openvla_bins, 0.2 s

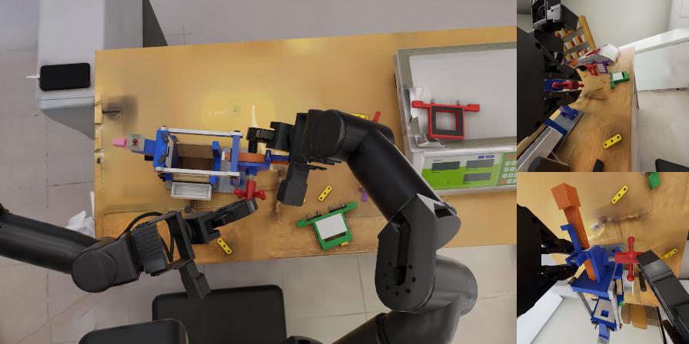R -5 -82 1021, -49 -12 86, -85 -17 -51, 20. L -23 74 995, 71 -28 64, -64 11 76, 22. Camera 1113, 0 -21 -98

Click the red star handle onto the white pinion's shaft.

128 128 128 128 128 128 0 128 128 128 129 127 128 0
